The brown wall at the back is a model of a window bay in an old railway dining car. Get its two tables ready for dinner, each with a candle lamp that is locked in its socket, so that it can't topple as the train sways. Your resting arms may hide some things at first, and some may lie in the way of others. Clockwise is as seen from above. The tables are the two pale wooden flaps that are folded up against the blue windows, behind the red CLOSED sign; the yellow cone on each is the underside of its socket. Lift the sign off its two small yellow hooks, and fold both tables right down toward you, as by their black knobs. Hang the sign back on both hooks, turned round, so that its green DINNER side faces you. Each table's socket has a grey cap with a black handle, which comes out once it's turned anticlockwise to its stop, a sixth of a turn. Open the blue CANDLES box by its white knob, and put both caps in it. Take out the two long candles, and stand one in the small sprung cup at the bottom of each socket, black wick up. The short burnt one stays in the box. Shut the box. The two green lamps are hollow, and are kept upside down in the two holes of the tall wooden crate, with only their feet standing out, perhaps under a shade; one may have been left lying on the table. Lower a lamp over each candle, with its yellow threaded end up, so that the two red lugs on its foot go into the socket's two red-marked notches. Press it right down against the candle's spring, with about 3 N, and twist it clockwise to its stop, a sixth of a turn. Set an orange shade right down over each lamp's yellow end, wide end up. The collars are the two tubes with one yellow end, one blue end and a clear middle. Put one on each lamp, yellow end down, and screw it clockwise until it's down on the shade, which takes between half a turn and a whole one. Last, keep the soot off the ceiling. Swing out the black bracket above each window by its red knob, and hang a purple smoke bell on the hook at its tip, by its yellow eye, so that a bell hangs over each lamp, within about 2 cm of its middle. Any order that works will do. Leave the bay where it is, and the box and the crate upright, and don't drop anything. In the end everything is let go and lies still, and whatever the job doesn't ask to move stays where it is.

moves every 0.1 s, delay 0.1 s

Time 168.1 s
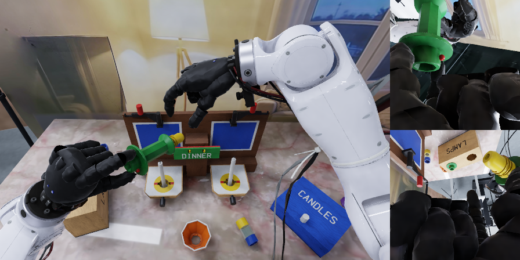C544 R494572331458573446575494434039e580586282 L472575304598519508517404522029e403612214

R498500499
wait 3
R496509495
R494516491500499501500
R494518490
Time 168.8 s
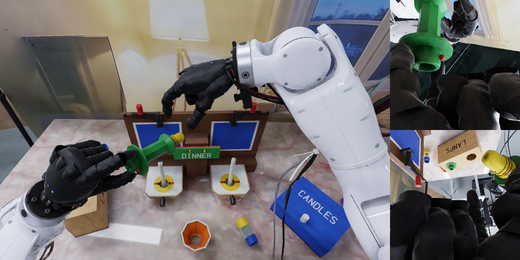C544 R493574330458573446575494434039e580587282 L472575304598519508517404522029e403612215

R497511495
R498509496
R498509496
R498510495
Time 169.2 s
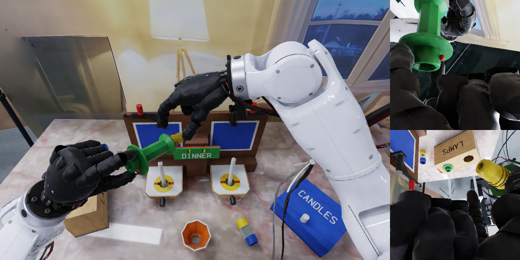C544 R491578328458572445576494435039e580590280 L472576304598519508517404522029e403612215

R498509496
R499507497
R499507497
R499507497
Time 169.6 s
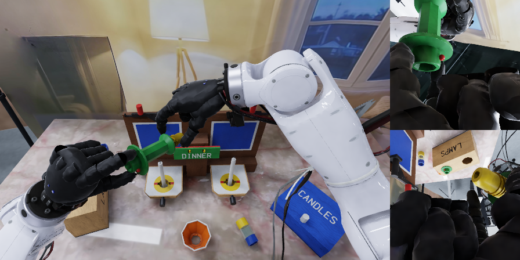C544 R490581326458572445576494435039e581592278 L472576304598519508517404522029e403612215

R499507497
R500504498500500500460
R500502499500500500460
R501501500500500500485
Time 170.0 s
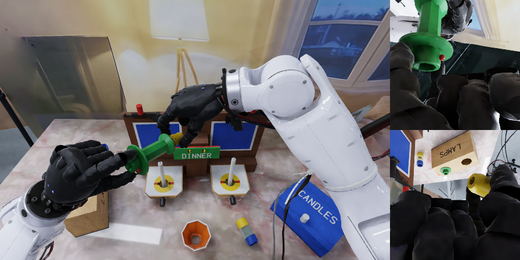C544 R489583325458572445576494435018e581593278 L472576305598519508517404522029e403612215

R501501500500500500485
R501501500500500499485
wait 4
L500500500500500500521
L500500500500500500521
L500500500500500500518
R499498501
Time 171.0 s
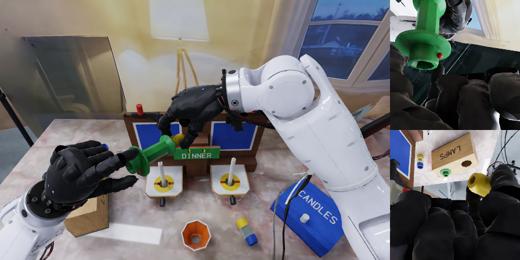C544 R490583325459572445576493435018e581593278 L472576304598519508517404522042e403612214

hold
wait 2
L500501492
L501501484
L503503474
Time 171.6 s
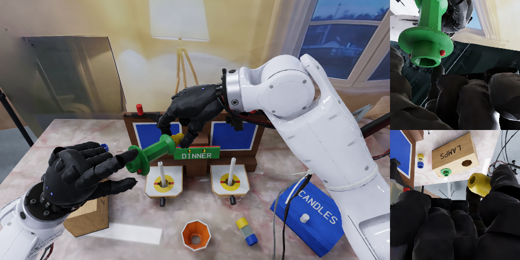C544 R490583325459572445576493435018e581593278 L472576303598518508516404522044e403611212

L504504468
L494507475496499499500
L484510483492496499500
R504503502505500499490 L475515496488494499500
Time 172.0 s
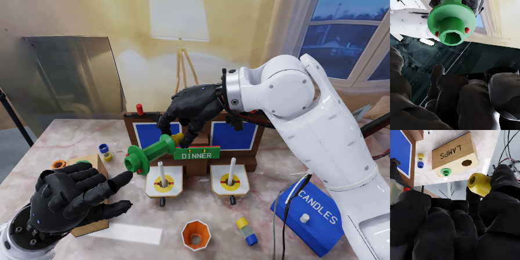C544 R489583325459572445576493435018e581593278 L470577293598518509515404525044e403607201

R507506505510500497490 L471518503486493499500
R506504503506500497490 L481513504491495500500
R507504503507499497490 L483514509491495500500
R510506505511499495490 L479517515489493500500
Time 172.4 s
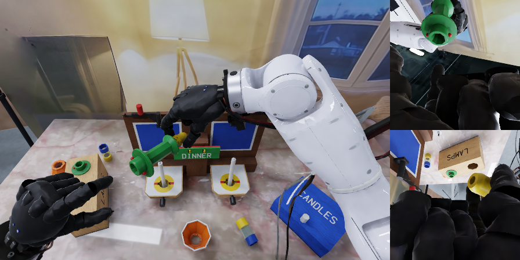C544 R491584327462579452576497435018e582593277 L461582294597518514512409540044e403602193

R509506505509499495490 L480516514490493500500
R509506504509499495490 L482517516490494500500
R510507506512499495490 L482520520488494500500
R510506504511498496490 L483518519489494500500
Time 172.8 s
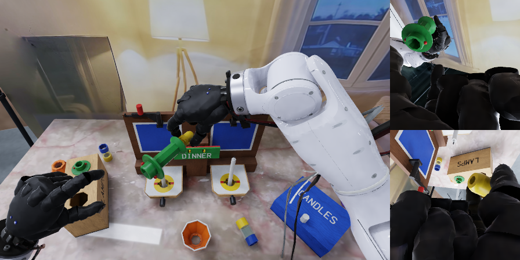C544 R495587329469588465577502436018e584592276 L454589301596521520507416554044e404601192

R510506504510498495490 L484518520490495500500
R511506506511499494490 L484520522489494500500
R510505505510499495490 L485519521490494500500
R510506504510499495490 L485519521490495500500
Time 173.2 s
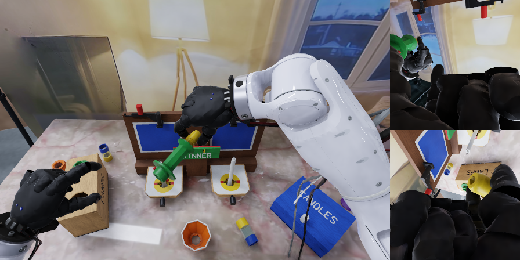C544 R499589332477595479579505438018e587593274 L447597310594524525501426567044e403602194

R512506506512499495490 L484521523488494500500
R510505505510499495490 L485518520490494500500
R510506505510499495490 L485517518490495500500
R511506506512498494490e514495493 L482520520488494500500
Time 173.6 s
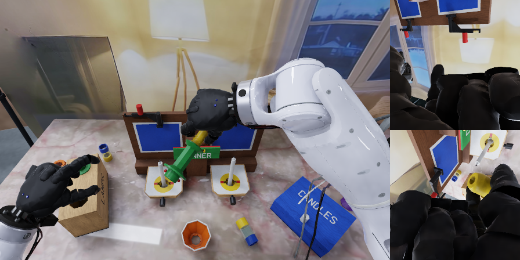C544 R503591334485599494580509441018e589593272 L441604319592528529495437578044e402603197

R511506504510498495490e517492493 L484517518490494500500
R512506505510499494490 L483516518490494500500
R512506506511499493490 L481519520489494500500
R509505504509498495490 L483516517491495500500
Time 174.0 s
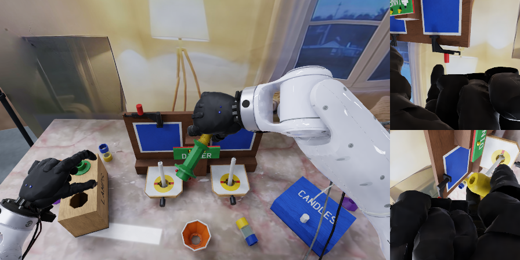C544 R508593337493599510582511444018e593592269 L434612327589533532487450586044e400604201

R510504504510498495490e517489493 L483516518490495500500
R512505506511499493490e521484492 L481519521488494500500
R512506505510499493490 L484516518490495500500
R510505504510498494490 L485516518490495500500
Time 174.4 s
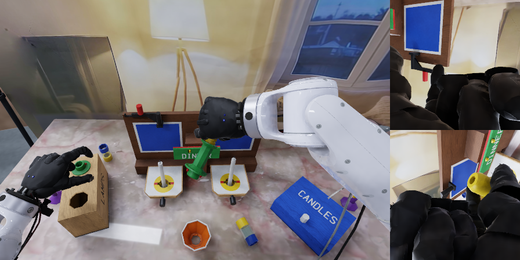C544 R512594340501597525584512448018e598589266 L426619335586538534480464591044e398605206

R512505505511498493490 L482519521488494500500
R510505504509498494490e516485493 L484516519490495500500
R509505503509498494490e517481493 L484515519490495499500
R513504506512499492490 L481518521488494499500
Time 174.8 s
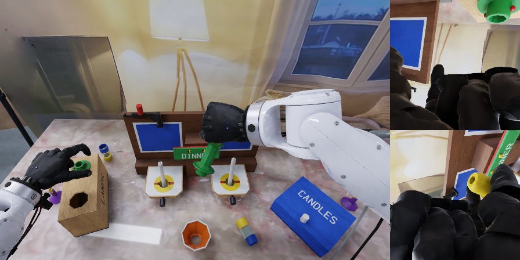C544 R516595342509592539587512452018e602586263 L420626342583543534472479594044e396606213

R510504504509499493490 L484515518490495500500
R510505503509498493490 L483514517490494500500
R511504505511498493490 L482516518488494499500
R510504504508499494490e510489493 L484513516491495500500
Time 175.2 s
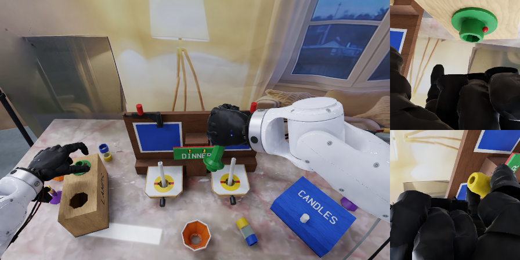C544 R520596345517583554589510456018e607583260 L413633349581548534464495593044e394606220

R511505504510499493490e510489492 L492505509496498500500
R514503508514498491490 L498502502
R514506506513498491490 L500500500
R512507505510498492490
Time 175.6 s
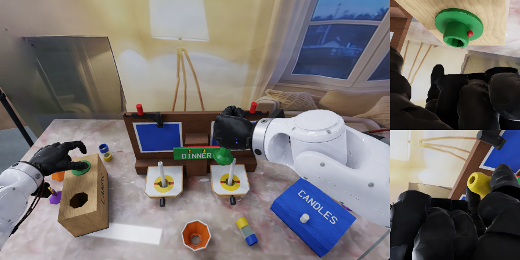C544 R525596348525570567591507459018e610579257 L410635353580550534461501592044e394606225

R510507503508498494490
R507505501504500497490
R506505501503500497490
R505504502505499496490
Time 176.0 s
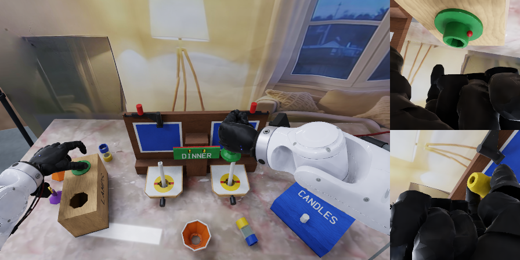C544 R528598349528560575592504462018e612578254 L410635353580550534461501592044e394606225

R507505502505499495490
R507506502505499495490
R507505502505499495490
R505504501502499497490
